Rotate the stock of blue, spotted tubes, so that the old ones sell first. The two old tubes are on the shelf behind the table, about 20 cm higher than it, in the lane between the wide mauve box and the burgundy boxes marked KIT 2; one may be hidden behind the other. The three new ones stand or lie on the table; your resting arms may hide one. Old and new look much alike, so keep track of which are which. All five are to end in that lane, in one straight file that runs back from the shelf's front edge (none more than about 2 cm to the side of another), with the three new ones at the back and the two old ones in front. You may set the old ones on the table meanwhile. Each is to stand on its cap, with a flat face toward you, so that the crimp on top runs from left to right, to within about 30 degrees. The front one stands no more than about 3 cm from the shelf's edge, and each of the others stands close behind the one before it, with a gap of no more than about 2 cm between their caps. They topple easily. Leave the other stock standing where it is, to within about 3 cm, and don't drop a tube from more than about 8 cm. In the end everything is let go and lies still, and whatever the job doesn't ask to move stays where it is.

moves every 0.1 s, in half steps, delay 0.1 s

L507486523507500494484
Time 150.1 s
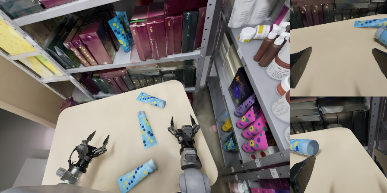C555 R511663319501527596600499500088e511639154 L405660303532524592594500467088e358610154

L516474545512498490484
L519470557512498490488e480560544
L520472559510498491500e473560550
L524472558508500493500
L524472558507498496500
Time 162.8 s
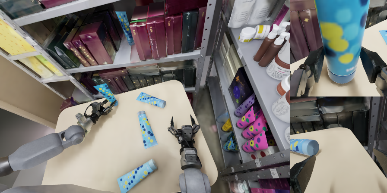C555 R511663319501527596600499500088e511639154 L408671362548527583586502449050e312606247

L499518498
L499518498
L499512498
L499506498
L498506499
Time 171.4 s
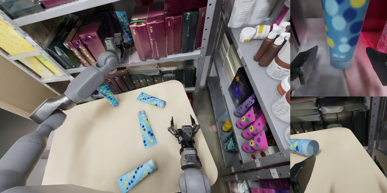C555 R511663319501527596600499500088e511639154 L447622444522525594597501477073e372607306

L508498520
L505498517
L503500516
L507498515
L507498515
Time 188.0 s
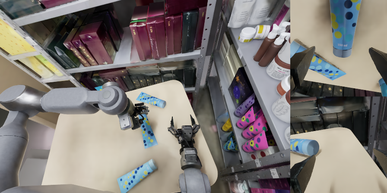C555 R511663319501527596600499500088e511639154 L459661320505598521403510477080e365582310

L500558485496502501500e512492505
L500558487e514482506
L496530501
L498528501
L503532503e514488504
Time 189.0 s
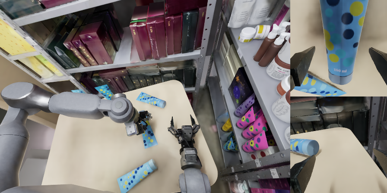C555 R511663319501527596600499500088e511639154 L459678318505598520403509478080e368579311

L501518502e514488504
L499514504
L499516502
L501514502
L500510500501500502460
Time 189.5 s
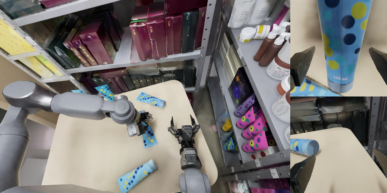C555 R511663319501527596600499500088e511639154 L459681318505598520403509478080e370579312

L502504499500500500460
L500502500500500500460
L498502501500500500460
L498502501500500500460
L498502501500500500460
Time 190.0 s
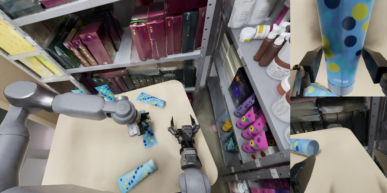C555 R511663319501527596600499500088e511639154 L459682318505598520403509478057e369579311

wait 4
L498476501499496496490
L499450502497492490490
L501434518498482480490
L501432531498476471490
L494442535497476470490
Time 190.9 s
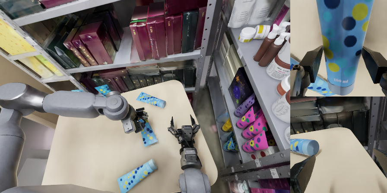C555 R511663319501527596600499500088e511639154 L458672321514597518408520467057e359578308

L494448537499476469490
L493454540499476469490
L492454542501476468490
L492456544501476468490
L492456542501474468490
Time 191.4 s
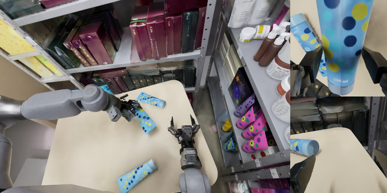C555 R511663319501527596600499500088e511639154 L455662331536591523426542448057e340581297

L491458547501474468490
L491458547501476468490
L491460547501476468490e457530454
L491460547502476470490e461530455
L490460545502474470490
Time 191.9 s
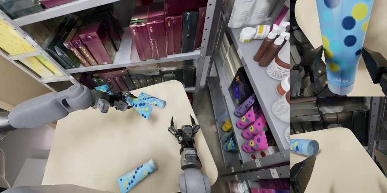C555 R511663319501527596600499500088e511639154 L451653343553579533453559434057e328586286

L491458547503474468490
L490460545503476468490
L490464543502476470490
L490462545502474470490
L489460547502474470490
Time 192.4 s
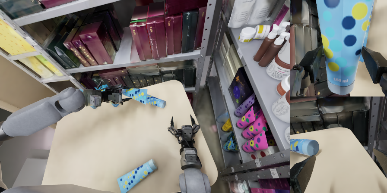C555 R511663319501527596600499500088e511639154 L448645354563562547487568428057e322591277

L488462543504474472490
L488462543504474472490
L491464540502474470490
L493462540502474470490
L493462540502476470490
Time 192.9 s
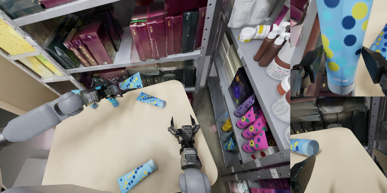C555 R511663319501527596600499500088e511639154 L445637365563545563523567430057e320596272

L494462537503476470490
L494462537504474472490
L496464535502474472490
L500460534502474470490
L499460532502476470490
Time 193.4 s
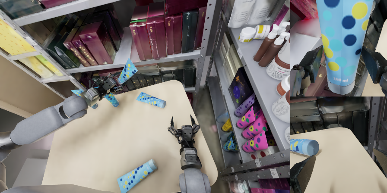C555 R511663319501527596600499500088e511639154 L443630374555529578555558440057e322604272

L498462530502476470490
L497462530503474470490
L498462530502474470490
L500462527502474470490
L498460528502474470490
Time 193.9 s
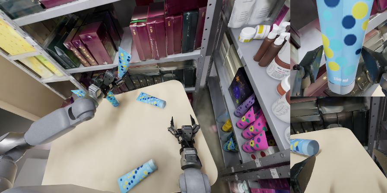C555 R511663319501527596600499500088e511639154 L441622381541516590580541456057e330615274

L499466525502474470490
L497464526502472470490
L499466523499474469490
L499464523499474469490
L498466521500474471490
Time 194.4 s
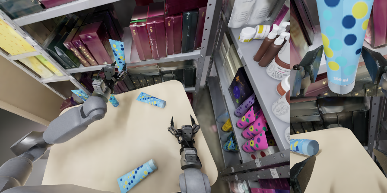C555 R511663319501527596600499500088e511639154 L440616387521508597596518478057e344627278

L501468518500474471490e572532524
L499470519499472469490e576530523
L500476515501484481490
L502486508502496493490
L495490506
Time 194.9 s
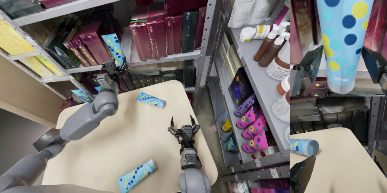C555 R511663319501527596600499500088e511639154 L441612389506507600600500494057e357634282

L499490502
L499490502
L499490502
L499492502
L500494500
hold
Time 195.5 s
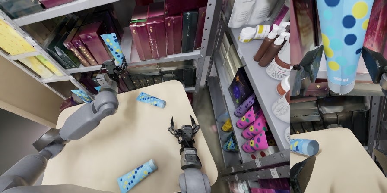C555 R511663319501527596600499500088e511639154 L440611390506506600600500494057e357633282

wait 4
L502506527
L505516553
L502516568
L500512571
L502504570
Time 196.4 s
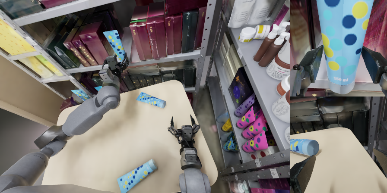C555 R511663319501527596600499500088e511639154 L442613401507506600600500493057e360632286

L500506571
L502506570
L500508571e535494521
L500506571e537494520
L500508571
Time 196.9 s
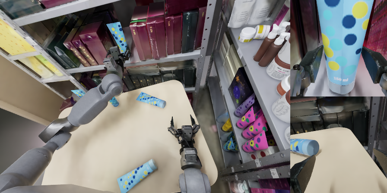C555 R511663319501527596600499500088e511639154 L444613418507506600600500493057e367628292

L498506571
L500504571
L498506571
L500508571
L500508571
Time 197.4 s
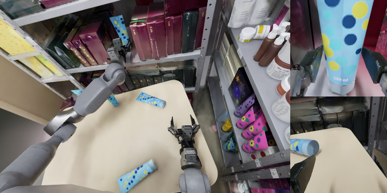C555 R511663319501527596600499500088e511639154 L445613435507505600600499493057e376623298

L500508571
L500508571
L498508570
L499510565
L496508556
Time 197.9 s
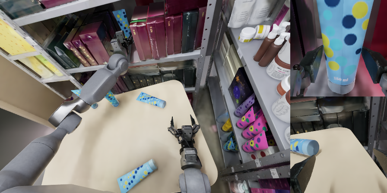C555 R511663319501527596600499500088e511639154 L447614452507505600600499493057e387615304

L495508545
L495506525
L496506520
L500508521e516472512
L501506523e519468513
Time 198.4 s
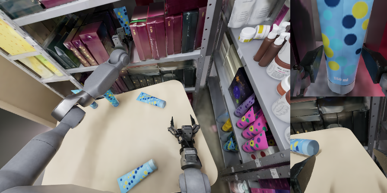C555 R511663319501527596600499500088e511639154 L447615459506506600600498494057e394609307

L499502519
L497504511
L498508509
L498512509
L501514510
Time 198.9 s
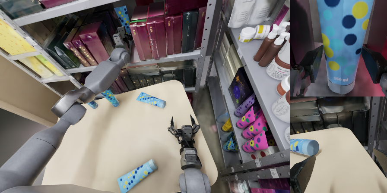C555 R511663319501527596600499500088e511639154 L447616463506506600600500494057e398605309

L500514508
L497512505
L496512501
L496512501
L496512501
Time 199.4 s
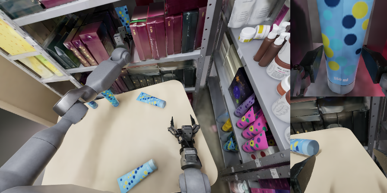C555 R511663319501527596600499500088e511639154 L447616464506505600600499494057e400604309

L498512499
L498512499
L498510499
L498510499
L498510501
L498508501
L498508499496500501526
L498508499496500501526
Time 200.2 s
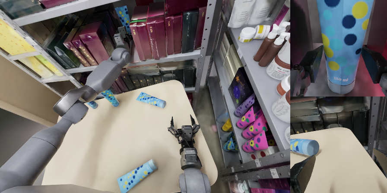C555 R511663319501527596600499500088e511639154 L447616464506506600600500494058e401604309

L498506501498500501523
L501492502502500499508
L504490501
L504492501
L502494499
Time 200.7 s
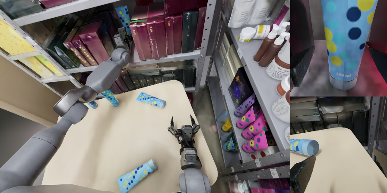C555 R511663319501527596600499500088e511639154 L446618464506507600600500494082e400604309

L502496499
L499498490
L494500481
L498500473
L504498472
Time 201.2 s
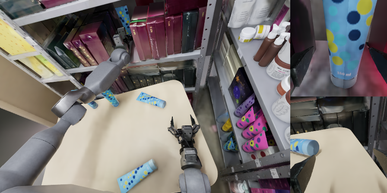C555 R511663319501527596600499500088e511639154 L446617461505507600600500495082e395607308

L505496467
L502496464
L500496450
L502494437498502501500e437520485
L504492430e437518485
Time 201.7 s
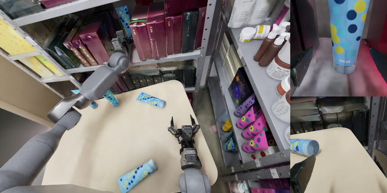C555 R511663319501527596600499500088e511639154 L444616450505508600600500495082e384613305

L508488429498504501500
L508494429
L504492430
L502492429498500499500
L502492429
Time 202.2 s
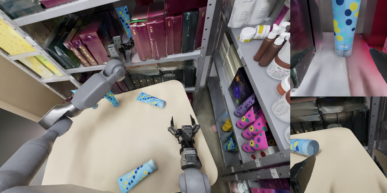C555 R511663319501527596600499500088e511639154 L443615434505510599600501495082e372618300

L502488430498502499500
L498492432
L498492432
L500494429498502499500e479530471
L501496456e490522480
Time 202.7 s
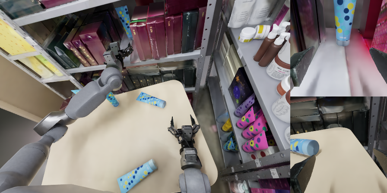C555 R511663319501527596600499500088e511639154 L442613417505512599600501494082e365622296

L501494462
L492496461
L498498457498500501500
L501498475
L500496479
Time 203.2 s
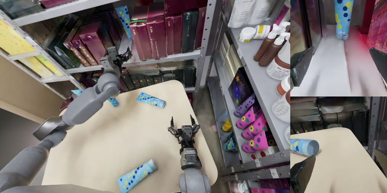C555 R511663319501527596600499500088e511639154 L443611408506512599600500494082e362625292

L494500479
L498500478498502501500
L499500482
L495498485
L497500484
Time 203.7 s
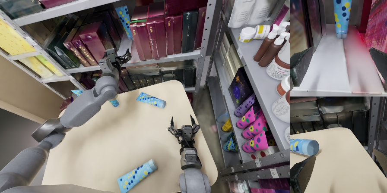C555 R511663319501527596600499500088e511639154 L442611404507513599600501493082e360626291

L497500484
L498500486
L498502492
L497502497
hold
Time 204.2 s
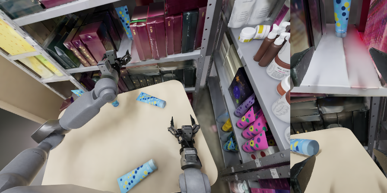C555 R511663319501527596600499500088e511639154 L442611401507513599600501493082e358626289

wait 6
L500498487512506507495
L500494473525512513495
L505506461529516519500
L513504459529518519500
L514502456529518519500
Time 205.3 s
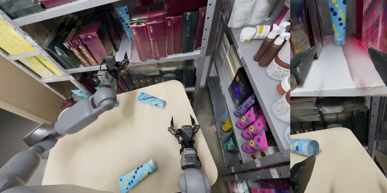C555 R511663319501527596600499500088e511639154 L442609395515493599598514486077e349625285

L512502457529516519500
L516502456529516519500
L518504455527516519500
L518502455527516519500
L519500452529516520500e475496478
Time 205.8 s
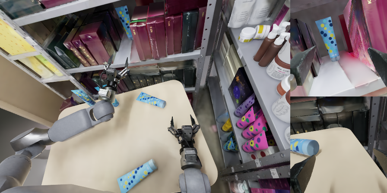C555 R511663319501527596600499500088e511639154 L445606384532471590591535479077e339622279

L520502454529516520500e479498479
L518506457527514519500
L518504455529514520500
L522502454529514520500
L522502456527512521500
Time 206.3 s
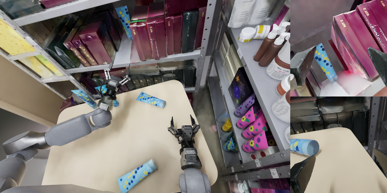C555 R511663319501527596600499500088e511639154 L450605371549455575580556481077e334619276

L524498455527514521500
L524498455530514522500
L525500457530512522500
L527502457529512520500e495494497
L526500455529512520500e495494497
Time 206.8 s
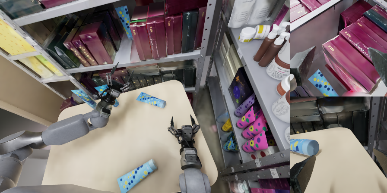C555 R511663319501527596600499500088e511639154 L457603358567449554566575490077e331616276

L523502460530512522500
L525500459530512522500
L526502461530510522500
L527502458529512520500
L528502460529512520500
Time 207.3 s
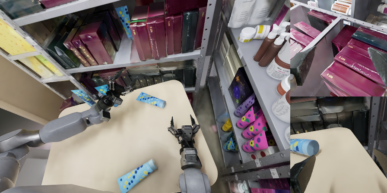C555 R511663319501527596600499500088e511639154 L464603347581451532550586506077e330612277

L526504463530510522500
L527506465530510522500
L525506465532510522500
L526506469532510522500e502492508
L525508472531510520500e502492508
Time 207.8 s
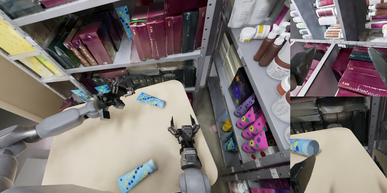C555 R511663319501527596600499500088e511639154 L471605336592462511534590528077e330608280

L522506475531510520500
L524506474531510520500
L522508477531510520500
L522514477531510520500
L521516481531508520500
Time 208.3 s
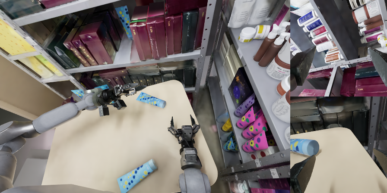C555 R511663319501527596600499500088e511639154 L476607329597478494522583550077e331604283

L520516484531508520500
L519516486533510519500
L516518489533510519500
L513520494531510520500
L511522497531510520500
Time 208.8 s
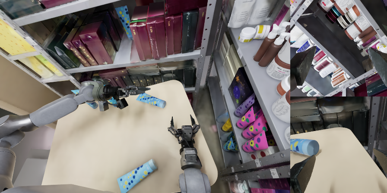C555 R511663319501527596600499500088e511639154 L481612325598499482514569572077e333599288

L511522501533510519500e516488518
L509524502533510519500e516490518
L507524508532510517500
L505526511532512517500
L502532514532510517500
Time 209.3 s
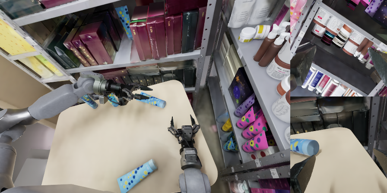C555 R511663319501527596600499500088e511639154 L482619325594522475512546588077e337594292

L499534517532510517500
L496536520532512517500
L495536526532512517500
L493540531532512517500
L489544534532514517500
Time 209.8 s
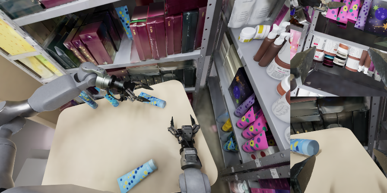C555 R511663319501527596600499500088e511639154 L481628330586544475517520596077e342588298

L486546538530514516500
L484548543530514518500
L482552545529512519500
L482548545526514517500
L478550546524514516500
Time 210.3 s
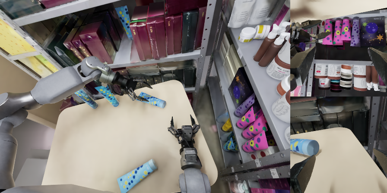C555 R511663319501527596600499500088e511639154 L477641339575562478530498596077e348583303

L479550548524512516500e530496516
L478552546519512515500
L483546541514514512500
L484542536512510513500
L489524526509504508500
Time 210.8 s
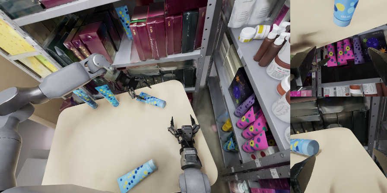C555 R511663319501527596600499500088e511639154 L472653349564574481542487590077e356582306

L493520519504506507500
L494524516502508508500
L496524516502506508500
L494520514502504506500
L495518512502504506500
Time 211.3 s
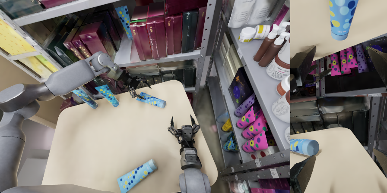C555 R511663319501527596600499500088e511639154 L471658352559578479548487587077e361582309

L497516511502504506500
L497516509502504506500
L497514511502504506500
L497512509
L500506506
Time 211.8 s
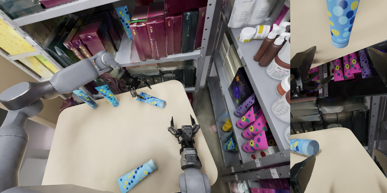C555 R511663319501527596600499500088e511639154 L471661354555580477551488585077e365582310

L497504505
L499502502
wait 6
L504522501499502498500
L511542501497504497500
L514556498
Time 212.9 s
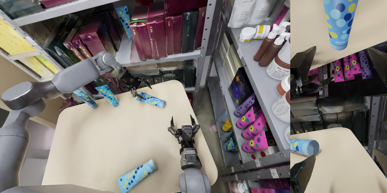C555 R511663319501527596600499500088e511639154 L472665354556580476553488584077e367583310

L512554498
L506530500
L508528498
L512530498
L513534494
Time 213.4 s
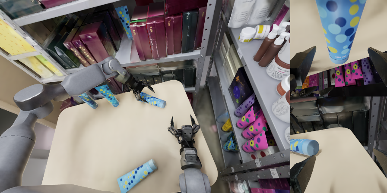C555 R511663319501527596600499500088e511639154 L474674354556579476553489584077e371588311

L505520496
L504514499
L506514498
L507518496
L505516496
